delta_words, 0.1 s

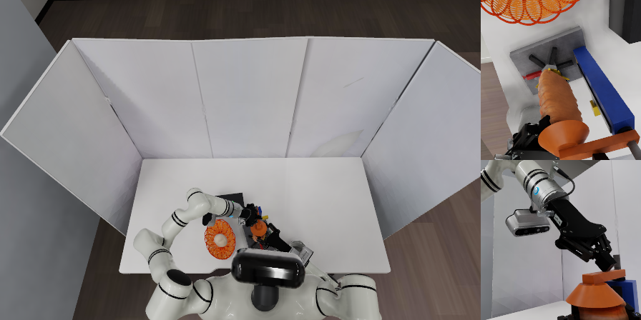R 63 1136 363, -76 -14 63, 63 2 77, 52. L 50 1079 395, 64 77 9, 7 -18 98, 0. Camera 1311, -2 85 53, 100 2 0

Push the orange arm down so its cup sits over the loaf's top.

R right 5 away 1 tipleft 2 close 12 L right 4 down 1 away 1 tipaway 0
